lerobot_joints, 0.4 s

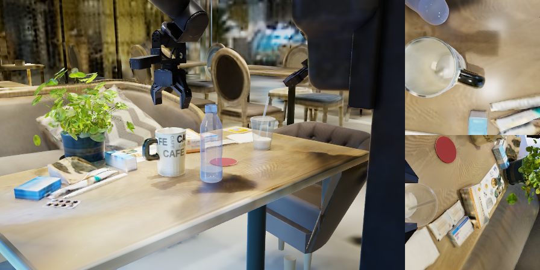R joints 42 -23 -25 -149 -7 42 51, 287 -238 240, 57 57 -59, 70 -71 0, 43. L joints -104 53 -121 -125 -138 -63 36, 366 243 189, -1 -1 -100, 100 3 -1, 107. Camera -578 1040 402, 70 -68 -23, -70 -71 0
{"right_j1.pos": 41.8, "right_j2.pos": -22.6, "right_j3.pos": -24.8, "right_j4.pos": -149.3, "right_j5.pos": -7.2, "right_j6.pos": 42.3, "right_j7.pos": 50.6, "right_grip.pos": 40, "left_j1.pos": -103.8, "left_j2.pos": 53.5, "left_j3.pos": -121.4, "left_j4.pos": -124.6, "left_j5.pos": -138.3, "left_j6.pos": -62.9, "left_j7.pos": 35.9, "left_grip.pos": 100}

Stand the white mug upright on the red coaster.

{"right_j1.pos": 41.8, "right_j2.pos": -22.6, "right_j3.pos": -24.8, "right_j4.pos": -149.3, "right_j5.pos": -7.2, "right_j6.pos": 42.3, "right_j7.pos": 50.6, "right_grip.pos": 40, "left_j1.pos": -105.3, "left_j2.pos": 54.5, "left_j3.pos": -123.8, "left_j4.pos": -126.0, "left_j5.pos": -141.1, "left_j6.pos": -61.4, "left_j7.pos": 37.1, "left_grip.pos": 100}
